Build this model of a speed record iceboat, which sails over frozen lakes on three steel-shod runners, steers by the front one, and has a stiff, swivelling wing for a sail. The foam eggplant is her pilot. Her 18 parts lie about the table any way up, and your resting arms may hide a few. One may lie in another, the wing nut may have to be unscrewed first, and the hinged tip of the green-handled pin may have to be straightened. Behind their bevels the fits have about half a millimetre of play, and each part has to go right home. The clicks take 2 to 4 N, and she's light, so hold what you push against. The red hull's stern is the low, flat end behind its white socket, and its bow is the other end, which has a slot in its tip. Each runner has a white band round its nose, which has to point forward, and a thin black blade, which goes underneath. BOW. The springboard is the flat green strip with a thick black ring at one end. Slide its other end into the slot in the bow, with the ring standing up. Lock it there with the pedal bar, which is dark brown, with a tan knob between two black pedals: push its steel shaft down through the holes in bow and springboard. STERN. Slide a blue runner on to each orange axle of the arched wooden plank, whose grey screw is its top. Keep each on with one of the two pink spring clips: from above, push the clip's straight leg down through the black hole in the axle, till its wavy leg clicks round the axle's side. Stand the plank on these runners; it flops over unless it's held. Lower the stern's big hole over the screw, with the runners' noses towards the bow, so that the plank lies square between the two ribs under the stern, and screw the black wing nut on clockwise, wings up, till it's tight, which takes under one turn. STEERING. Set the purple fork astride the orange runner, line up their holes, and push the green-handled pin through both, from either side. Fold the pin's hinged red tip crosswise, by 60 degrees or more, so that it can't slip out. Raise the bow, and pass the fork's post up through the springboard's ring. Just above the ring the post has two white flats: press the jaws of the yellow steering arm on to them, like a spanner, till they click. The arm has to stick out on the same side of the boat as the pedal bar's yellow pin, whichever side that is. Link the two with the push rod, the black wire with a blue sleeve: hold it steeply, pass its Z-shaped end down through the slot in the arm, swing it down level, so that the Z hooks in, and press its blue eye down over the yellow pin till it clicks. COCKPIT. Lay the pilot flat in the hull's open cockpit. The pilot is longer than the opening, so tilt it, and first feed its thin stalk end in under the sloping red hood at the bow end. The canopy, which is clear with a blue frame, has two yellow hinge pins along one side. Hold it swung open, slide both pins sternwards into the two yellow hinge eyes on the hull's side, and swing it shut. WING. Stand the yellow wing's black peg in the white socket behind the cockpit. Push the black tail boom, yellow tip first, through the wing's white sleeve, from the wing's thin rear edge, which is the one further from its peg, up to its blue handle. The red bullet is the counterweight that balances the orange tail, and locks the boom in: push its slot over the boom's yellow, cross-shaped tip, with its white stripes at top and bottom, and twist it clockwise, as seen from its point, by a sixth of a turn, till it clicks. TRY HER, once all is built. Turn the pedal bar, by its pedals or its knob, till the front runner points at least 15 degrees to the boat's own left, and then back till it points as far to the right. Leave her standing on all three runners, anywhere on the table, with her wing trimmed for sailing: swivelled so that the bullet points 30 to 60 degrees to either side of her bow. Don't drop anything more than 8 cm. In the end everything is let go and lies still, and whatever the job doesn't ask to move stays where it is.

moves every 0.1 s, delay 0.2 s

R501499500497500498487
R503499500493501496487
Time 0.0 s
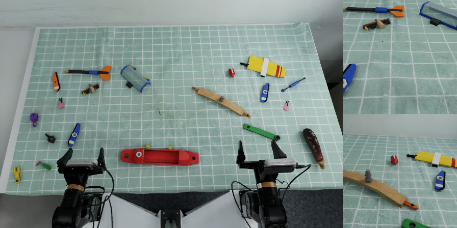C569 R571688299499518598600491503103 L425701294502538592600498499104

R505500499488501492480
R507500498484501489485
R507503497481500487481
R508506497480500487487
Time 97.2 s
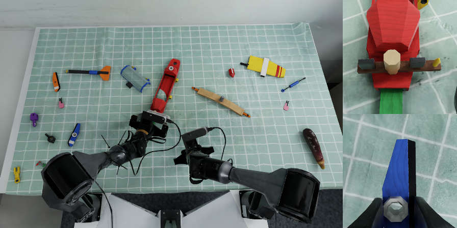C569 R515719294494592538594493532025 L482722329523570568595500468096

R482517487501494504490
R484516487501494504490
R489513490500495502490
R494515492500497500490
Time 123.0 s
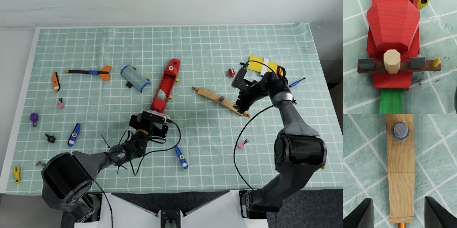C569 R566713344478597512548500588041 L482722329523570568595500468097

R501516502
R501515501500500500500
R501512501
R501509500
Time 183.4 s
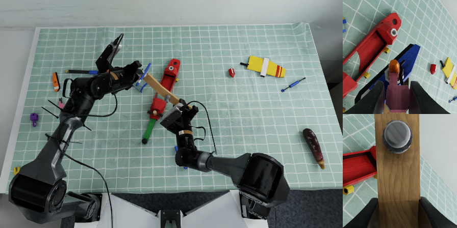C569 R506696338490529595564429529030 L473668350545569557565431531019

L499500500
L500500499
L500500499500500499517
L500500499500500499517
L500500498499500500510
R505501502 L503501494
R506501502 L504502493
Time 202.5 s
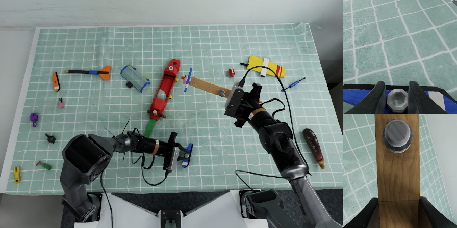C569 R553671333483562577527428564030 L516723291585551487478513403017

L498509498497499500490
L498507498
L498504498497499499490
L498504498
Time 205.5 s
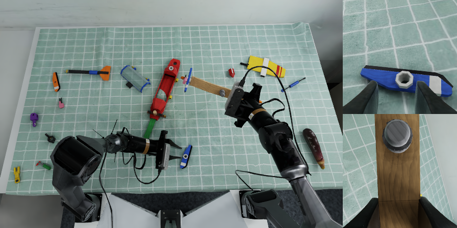C569 R553671333483562577527428564030 L508721295584554496491507401032

L502497541501477507505
L502494543501476506500
L502492542501476506500
L501491539499476506500
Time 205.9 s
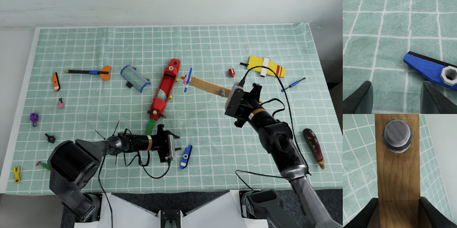C569 R553671333483562577527428564030 L507723305577562514513506401038

L499490537498476505500
L498490533497476505500
L497490530497476504500
L497490525495476504500
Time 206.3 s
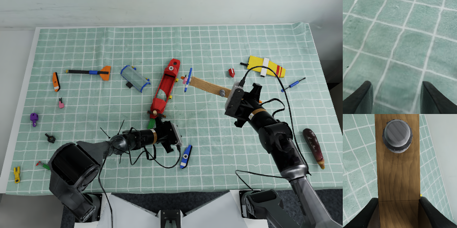C569 R553671333483562577527428564030 L506724317566568531538506408038

L497490522494477504500
L497491516493478504500
L497492512492478503500
L498494506490478503500
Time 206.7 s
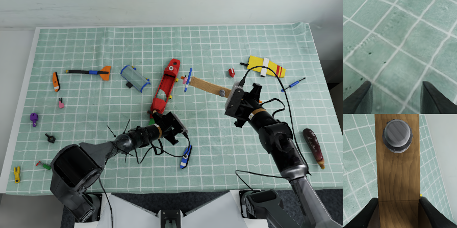C569 R553671333483562577527428564030 L504723325549576543562504422038

L498495502488479503500
L500497495486480503500
L501499490485482504500
L503500483483483504500
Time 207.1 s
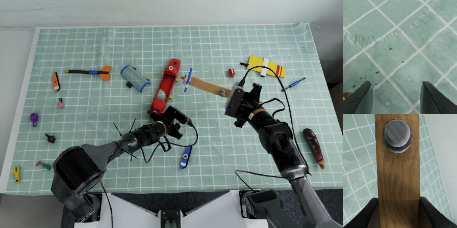C569 R553671333483562577527428564030 L503722326536582544580497440038

L504499479483484504500
L506498473481485504500
L508497469480486504500
L511496465479488504500
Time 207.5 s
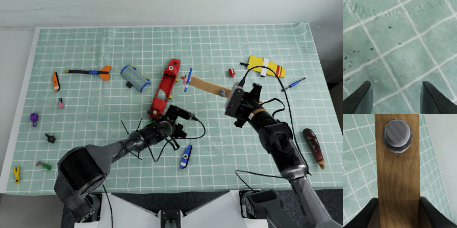C569 R553671333483562577527428564030 L503723321526590535588493454038

L512495461478489504500
L513493459479491504500
L513492461480493504500
L511492468484495503500
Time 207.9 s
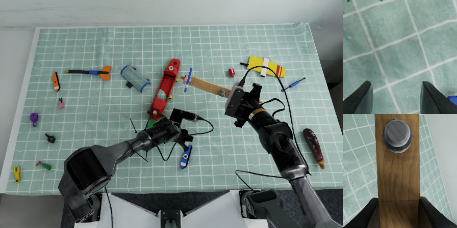C569 R553671333483562577527428564030 L507722308517598513595487470038

L509492473487497502500
L508492477489499502500
L508492480490500502500
L507493483492500502500
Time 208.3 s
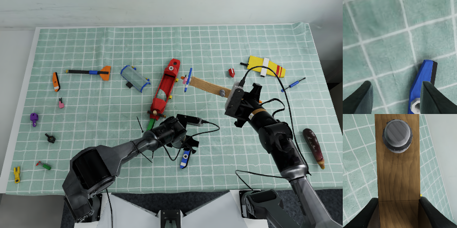C569 R553671333483562577527428564030 L510720299515599498596485477038

L506494486493500502500
L505494488494500502500
L504494489495500501500
L505495490495501502500
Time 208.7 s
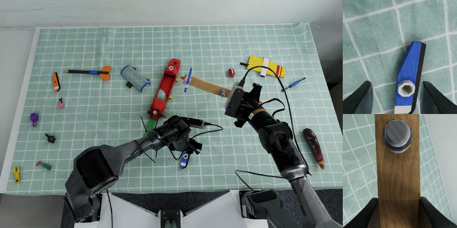C569 R553671333483562577527428564030 L512719295514599490597485479038

L507497491494502503500
L507497492494503503500
L504497493496502502500
L502496495498502501500
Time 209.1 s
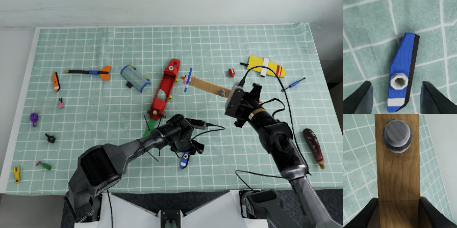C569 R553671333483562577527428564030 L513719294512598486597485480038

L502496497
L502495497
L502496497
L501496497
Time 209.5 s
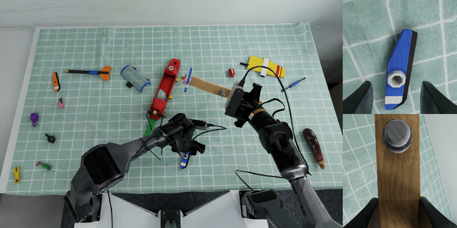C569 R553671333483562577527428564030 L514719293511598483597486480038

L501498499
hold
hold
hold
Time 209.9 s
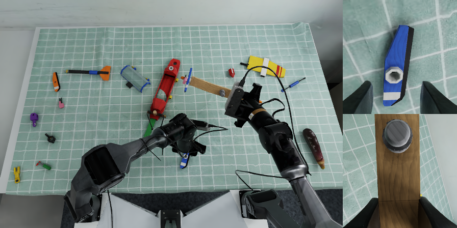C569 R553671333483562577527428564030 L514719292510598483597486479038

hold
L500504499497501501500
L501509499495503502500
L501514499493504502500
L501517499492504502500
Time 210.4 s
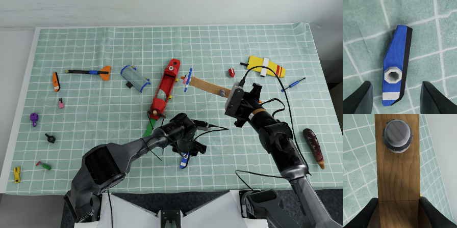C569 R553671333483562577527428564030 L515719292509598480596486477038

L500516500493503502500
L500510500495502501500
L499508500497501501500
L499507500
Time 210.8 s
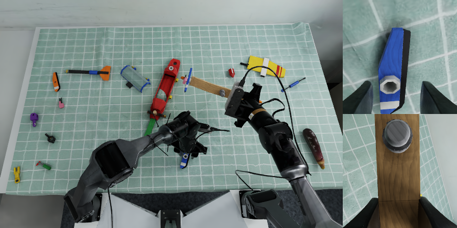C569 R553671333483562577527428564030 L515725291506596472595487473038

L500508500
L500508500499499501500
L500508500
L500508501
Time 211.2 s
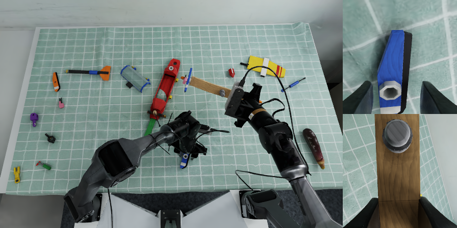C569 R553671333483562577527428564030 L515726290505596471595487473038

L500506501
L500504501
L500504501
L499503501
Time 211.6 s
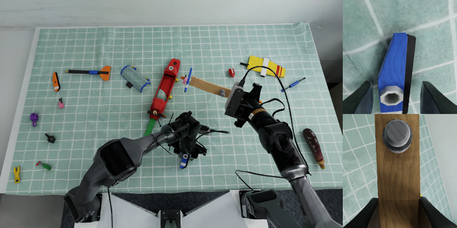C569 R553671333483562577527428564030 L515728290504595470596488473038

L499503500
L499503500
L499502500
hold
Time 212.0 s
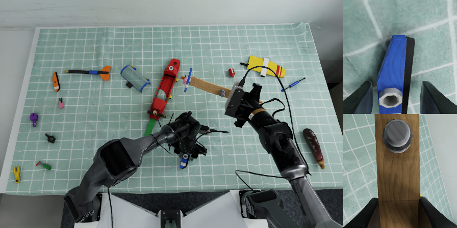C569 R553671333483562577527428564030 L515728290504595470596487473038

L499501500499500500475
L499501501499500500475
L500500500500500500487
L500500500500500500489
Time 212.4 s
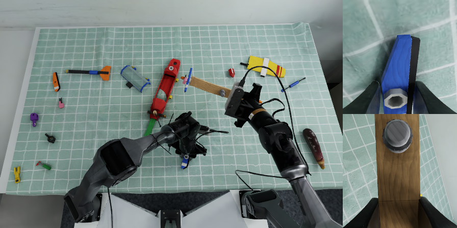C569 R553671333483562577527428564030 L515728290505595470596487474025

L500500500500500500489
L500500501500500500489
L500500500
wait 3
L500497500
L500493500
L500490500
L500487501
L500487501
L501488501
L502489502
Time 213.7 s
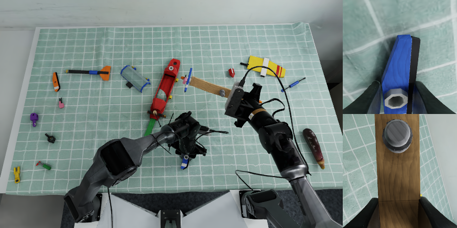C569 R553671333483562577527428564030 L515728289504595469596488473025

L502489502
L502489502
L502489502
L502491502
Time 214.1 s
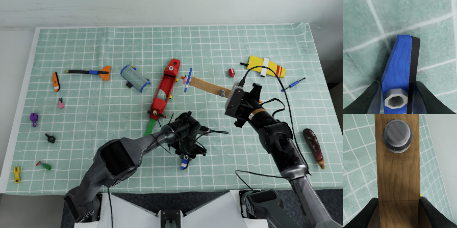C569 R553671333483562577527428564030 L515728289504595469596488473025

L501495502
L500498501
hold
hold
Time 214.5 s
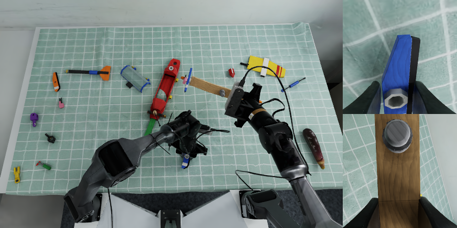C569 R553671333483562577527428564030 L515725289505595470595487473025

R496499502499501504490 L497492509503497498490
R493497503497503507490 L495483518506495497490
R489496505495505511490 L484480524510494499490
R486496506494506514490 L474482525513494502490
R485498507493507514490 L467485524514495505490
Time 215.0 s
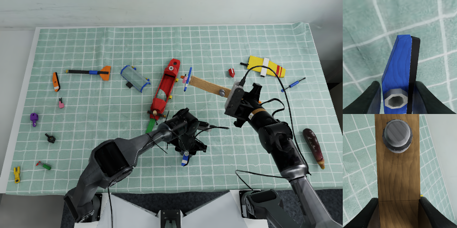C569 R552671333482562576530429564030 L514721293507596474596486476025

R484499507492507514490 L463489522515496507490
R483500506491508515490 L460491519515498508490
R485500506491507514490 L461494516514499508490
R484501506491508514490 L460494514515501508490
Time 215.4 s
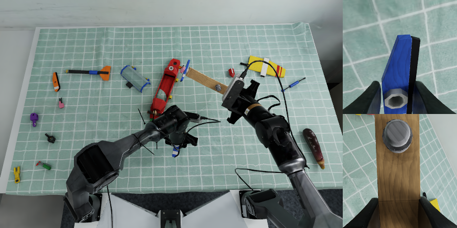C569 R547669335478565573546440566030 L502714301502600491598496479025

R482501506490508514490 L459494513516502509490
R483502505491507513490 L465495510514502508490
R483502505491508513490 L464494510515504509490
R480503506490509515490 L462493509516506510490
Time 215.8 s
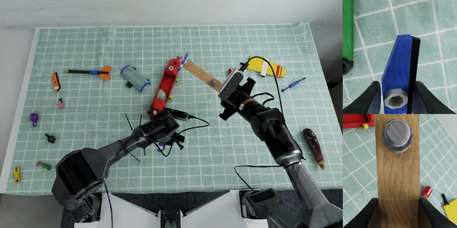C569 R542669336475568569559454567030 L488711305492599508597510478025

R484503505491508512490 L472496506513506508490
R482503505490509513490 L474494506513508508490
R480504504489510514490 L472493507515510509490
R476505504487511516490 L471491506517512510490
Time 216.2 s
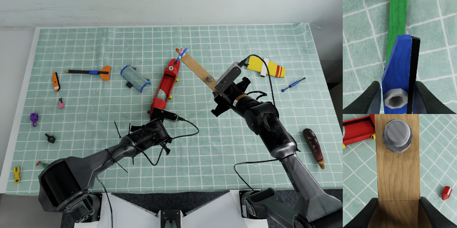C569 R537670338472571565570468564030 L477707307483596523594523475025

R475507504486512516490 L473490506518514511490
R474508504486513516490 L479490505518516510490
R474508503485513515490 L484490505517517510490
R473509502485513515490 L490490504516518509490
